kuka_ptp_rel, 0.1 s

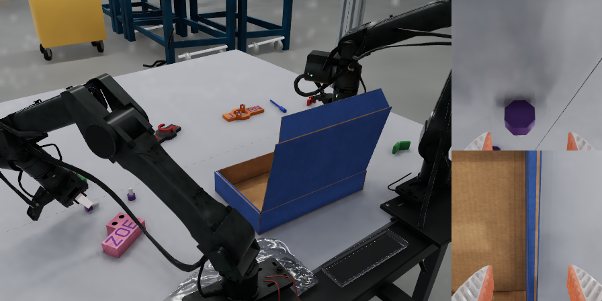R joints 32 83 57 -63 1 33, 207 -171 111, 2 -1 -100, -4 -100 1, 45. L joints 33 143 117 -73 29 -69, 425 438 36, 12 -48 -87, 98 19 3, 45. Camera -404 589 625, 71 -48 -51, -56 -83 0

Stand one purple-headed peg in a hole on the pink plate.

R: GRIP(45.4)
L: PTP_REL {A1 -0.04, A2 0.03, A3 -0.20, A4 0.15, A5 0.06, A6 -0.10}
L: GRIP(45.4)
